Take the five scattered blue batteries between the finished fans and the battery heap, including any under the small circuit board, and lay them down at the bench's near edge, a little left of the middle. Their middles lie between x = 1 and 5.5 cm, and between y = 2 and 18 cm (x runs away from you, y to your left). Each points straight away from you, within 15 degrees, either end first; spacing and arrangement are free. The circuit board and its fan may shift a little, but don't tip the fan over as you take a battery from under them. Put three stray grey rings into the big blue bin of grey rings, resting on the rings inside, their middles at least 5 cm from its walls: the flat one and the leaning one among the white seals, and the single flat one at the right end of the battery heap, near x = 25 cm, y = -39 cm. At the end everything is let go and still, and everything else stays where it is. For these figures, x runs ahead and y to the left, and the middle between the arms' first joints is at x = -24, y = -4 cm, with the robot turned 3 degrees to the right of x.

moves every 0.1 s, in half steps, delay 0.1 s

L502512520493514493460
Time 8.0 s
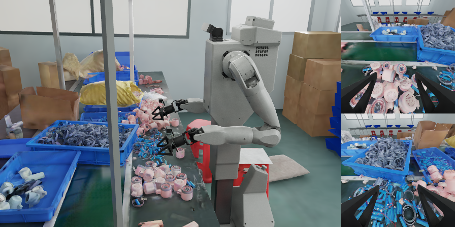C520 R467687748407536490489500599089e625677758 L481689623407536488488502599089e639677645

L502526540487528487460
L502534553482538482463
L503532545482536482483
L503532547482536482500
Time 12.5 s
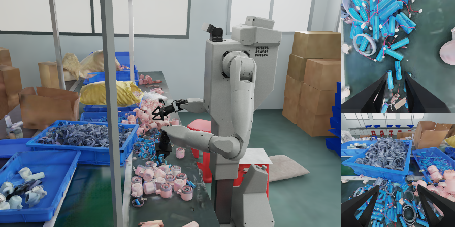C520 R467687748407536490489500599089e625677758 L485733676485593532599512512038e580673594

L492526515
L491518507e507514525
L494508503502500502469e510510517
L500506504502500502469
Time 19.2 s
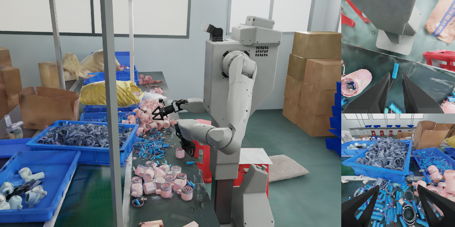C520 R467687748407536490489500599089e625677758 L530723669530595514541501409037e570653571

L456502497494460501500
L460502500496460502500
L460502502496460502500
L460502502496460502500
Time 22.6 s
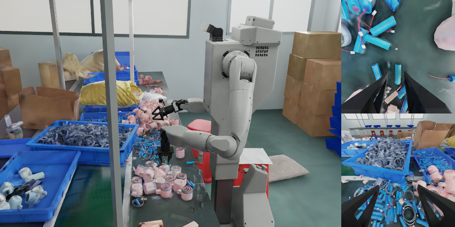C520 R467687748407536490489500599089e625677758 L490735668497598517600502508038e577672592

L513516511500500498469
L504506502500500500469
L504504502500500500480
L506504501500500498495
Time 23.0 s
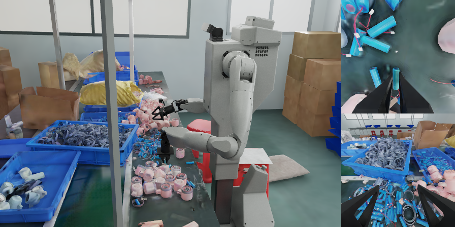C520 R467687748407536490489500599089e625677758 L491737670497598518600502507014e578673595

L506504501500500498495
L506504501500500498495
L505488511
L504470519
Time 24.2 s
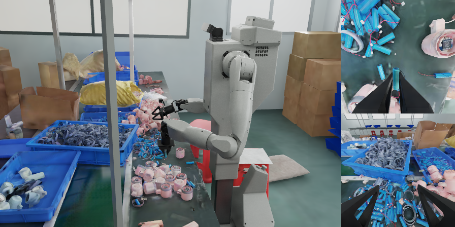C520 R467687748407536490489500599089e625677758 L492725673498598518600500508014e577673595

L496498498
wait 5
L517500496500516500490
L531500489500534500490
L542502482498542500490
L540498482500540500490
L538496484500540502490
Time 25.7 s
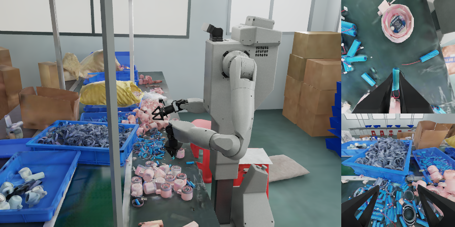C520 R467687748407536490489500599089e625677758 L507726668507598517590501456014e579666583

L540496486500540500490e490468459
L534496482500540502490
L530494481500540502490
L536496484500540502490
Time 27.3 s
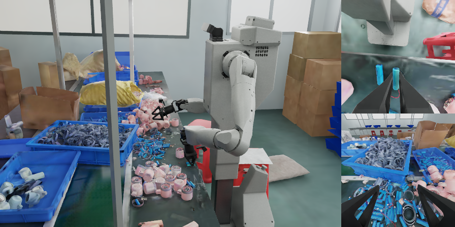C520 R467687748407536490489500599089e625677758 L532735659517598503517500402014e579654569

L501514508
L503508506500502500514
L503504506502502500510
L503504506502502500508
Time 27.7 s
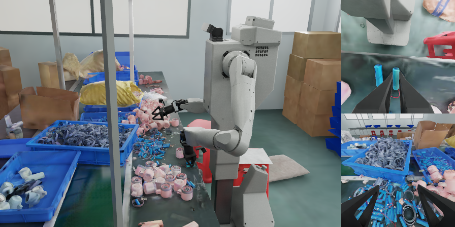C520 R467687748407536490489500599089e625677758 L532736659517599502517499401021e579655569

L503504512
L503504512
L503504512
L503488512
L503470512
L501438508502482500500
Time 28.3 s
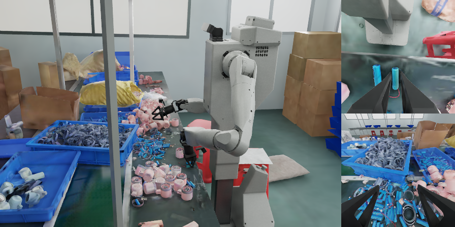C520 R467687748407536490489500599089e625677758 L533735660517598503516500401021e579654569

L502412504502466500500
L496438498500476502500
L502480496
L510506499
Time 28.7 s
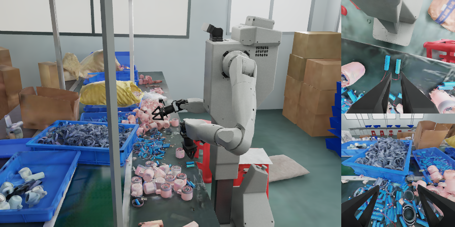C520 R467687748407536490489500599089e625677758 L532723660515599506531501405021e580651566

L506504505
L502500504
L502500504
hold
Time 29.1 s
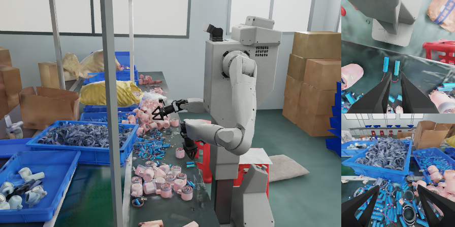C520 R467687748407536490489500599089e625677758 L532723660516599506531501405021e580652566

hold
hold
L482498502502484500518
L461498504502470502518
L445498504502462504511
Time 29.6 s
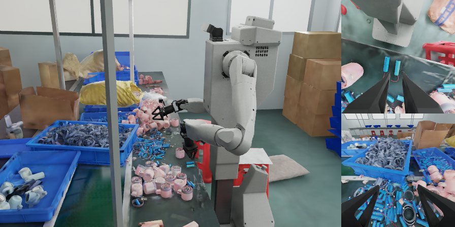C520 R467687748407536490489500599089e625677758 L530723660515598508540501408037e580652567

L443498506504462504500
L447496508504460502500
L447498506502462502500
L447498506502462502500
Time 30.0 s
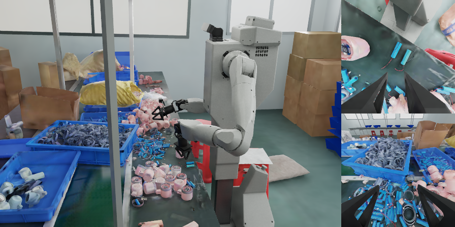C520 R467687748407536490489500599089e625677758 L518723661510599512563503423038e579655570

L445496510504462502500
L445496508504462502500
L445498506504462504500
L447498508504462504500
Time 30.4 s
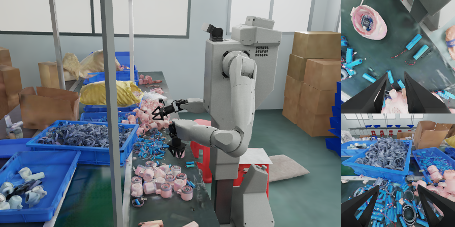C520 R467687748407536490489500599089e625677758 L507722662503599516581506442038e577658573

L447498508504462502500
L447498508504462502500
L445496508504462502500
L445496508502462502500
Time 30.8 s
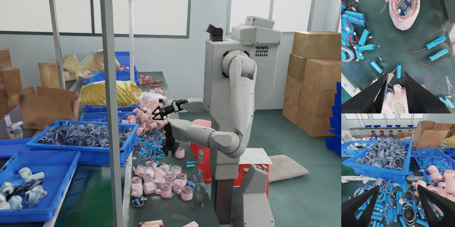C520 R467687748407536490489500599089e625677758 L496721663497598518594509466038e576662578

L445498508502462502500
L451498509504462504500
L455498507504460504500
L469506507504462502500
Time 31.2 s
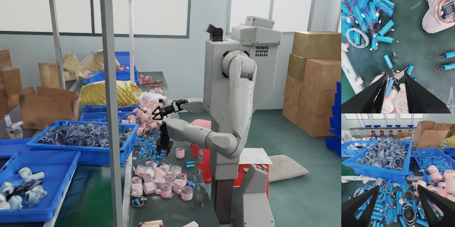C520 R467687748407536490489500599089e625677758 L486721664490598518599511493038e574666584

L475512507502462502500
L483514508502474502500
L487516507502486500500e520530542
L490514503502494500500e520528540
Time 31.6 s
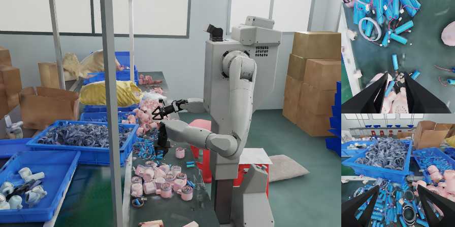C520 R467687748407536490489500599089e625677758 L481723664485598516598513512038e576670590

L495518508
L507518513
L500514504
L496512502e513516526
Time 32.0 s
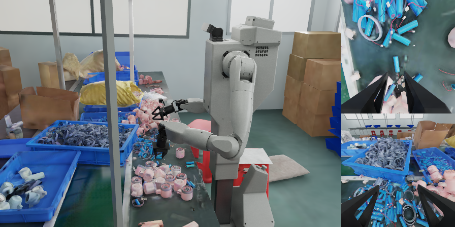C520 R467687748407536490489500599089e625677758 L481726665485598516598512513038e578673595

L496512502e517518532
L503510506
L509506509
hold
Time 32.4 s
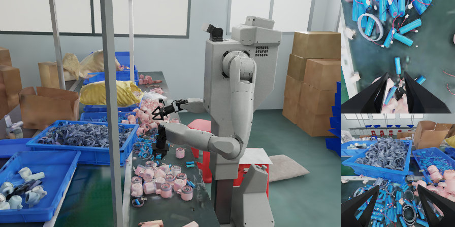C520 R467687748407536490489500599089e625677758 L481728666485597517598513514038e580675599

hold
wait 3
L496512502
L496526504500502500500
L495536506
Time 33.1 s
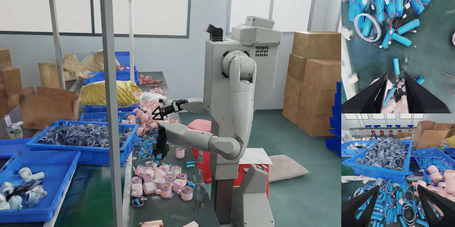C520 R467687748407536490489500599089e625677758 L480730665485598516598513513038e580676600

L497538510e510516535
L499530512e512518536
L503526512
L505516511500500498469
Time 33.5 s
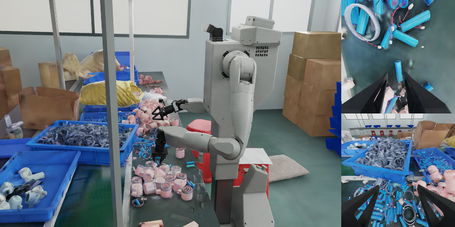C520 R467687748407536490489500599089e625677758 L479735667485597517598513513038e581678604

L500506502500500500469
L500500502500500500481
L502502500500500500494
L500500500500500502494
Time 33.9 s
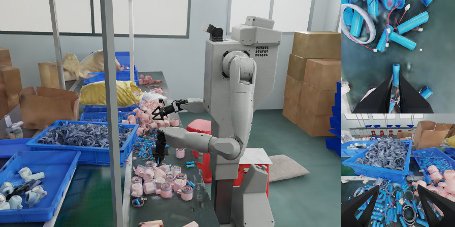C520 R467687748407536490489500599089e625677758 L479736667486598517598512513014e581678605

L500500500500500502495
L500484500
L502468500
L500440498500516500490
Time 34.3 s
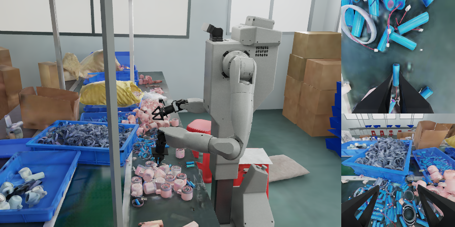C520 R467687748407536490489500599089e625677758 L480734667486598517598512513014e580678604

L496422496500534500490e472480465
L487440491498526504490e476486475
L483472492497506506490
L496496498
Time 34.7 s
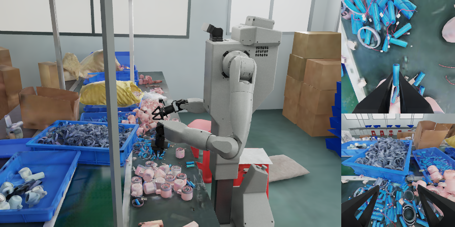C520 R467687748407536490489500599089e625677758 L478722666487597518599514498014e578676600

L508506503
L506504501
hold
hold
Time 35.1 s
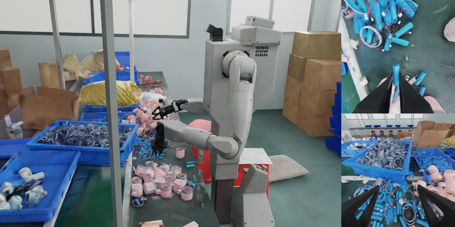C520 R467687748407536490489500599089e625677758 L479723667488598518599513498014e578675599

hold
L521502494500516498490
L541502488498534498490
L558504480496542496490
L559500474496540496490
L557500476496540498490
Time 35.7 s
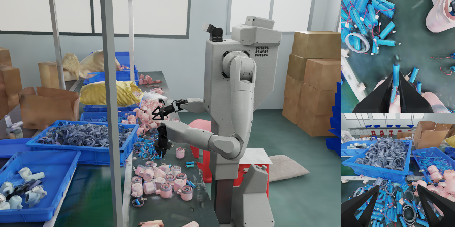C520 R467687748407536490489500599089e625677758 L488724665494598519596511473014e580672592

L559500478496540498490e510466441
L561500478496542498490e506462440
L557498474496542498490
L545492471496540500490
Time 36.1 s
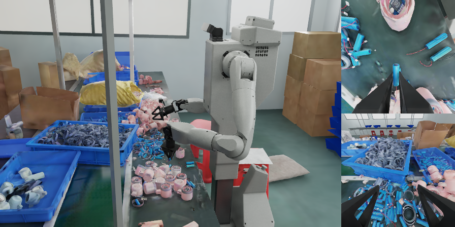C520 R467687748407536490489500599089e625677758 L502725662503598518584508446014e583666583

L549494477496540500490
L556498480496540498490
L556498480496542498490
L555498478496542498490e501462458
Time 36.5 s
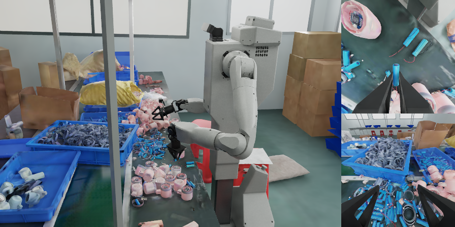C520 R467687748407536490489500599089e625677758 L512725659508598515566506425014e585661575

L555498478496540498490e501462458
L549496473496540498490
L545494475498540500490
L547506479496540500490
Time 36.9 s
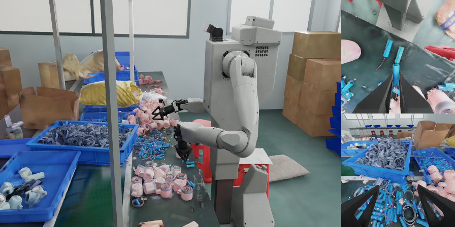C520 R467687748407536490489500599089e625677758 L523725655514599510542503409014e586655569

L550518483496542498490
L536534488498534498490
L521544490498526500490
L507540493498514500490
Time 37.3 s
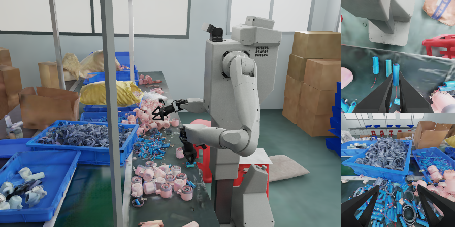C520 R467687748407536490489500599089e625677758 L532730653517598505519501402014e587653567

L500534496
L497522506
L497516506
L500508504502500500514
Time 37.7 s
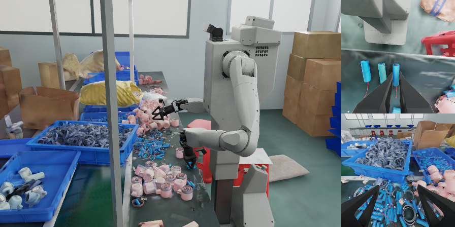C520 R467687748407536490489500599089e625677758 L531735652517598503517500401014e587654568

L500502502502500500510
L500500500500500500508
L500500500
L500500500
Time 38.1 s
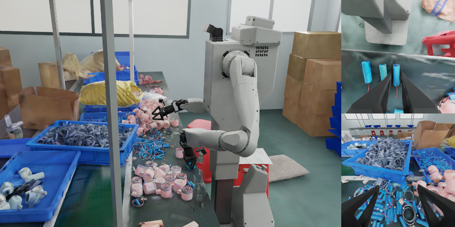C520 R467687748407536490489500599089e625677758 L531736653517598504517501401022e587654568

hold
L500484500
L500466500
L500436500502484500500
L496410500500466502500
L495438493498476502500
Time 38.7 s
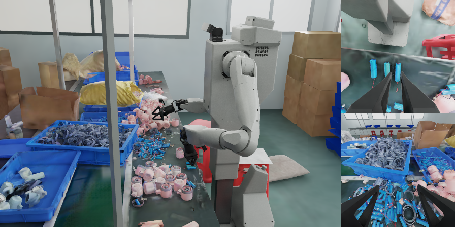C520 R467687748407536490489500599089e625677758 L531725653517598506528501404022e588653566

L502480496500494500500
L508504499
L506504501
hold
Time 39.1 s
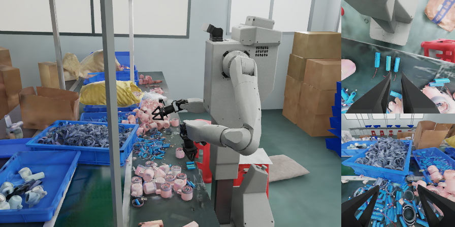C520 R467687748407536490489500599089e625677758 L531722652516599506531501405022e588651564

hold
L481500506497492510517
L461498512494484517517
L449496521496480522511
